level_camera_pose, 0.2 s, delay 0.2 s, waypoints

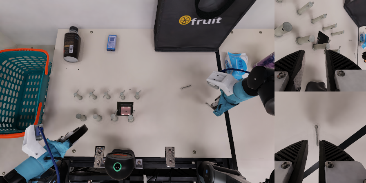R 305 628 141, -6 100 -2, 69 6 72, 17. L -198 567 34, 49 60 63, 69 -71 15, 32. Camera 691, -1 96 29, 100 1 0
R576657285494600498569506572017 L451642259549560563569429515032

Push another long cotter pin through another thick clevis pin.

R579661284493600494567509574018 L451642259549561563569429515033
